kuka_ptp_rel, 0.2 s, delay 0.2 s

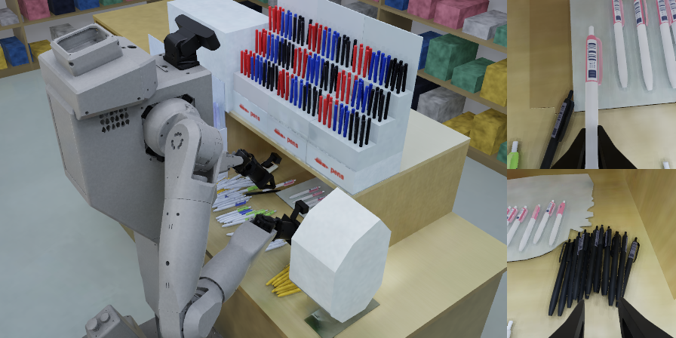R joints 34 -30 13 127 -32 -22 -33, 388 -230 105, 86 -5 -50, -6 -100 0, 27. L joints -3 25 -32 -112 51 47 -44, 494 92 60, 64 -9 -76, -14 -99 -1, 10. Camera -575 -1241 1306, 49 66 -56, 81 -59 0

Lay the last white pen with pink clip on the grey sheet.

R: GRIP(27.4)
L: PTP_REL {A1 3.88, A2 -0.73, A3 -2.36, A4 5.68, A5 0.44, A6 -2.64, A7 1.06}
L: GRIP(4.7)
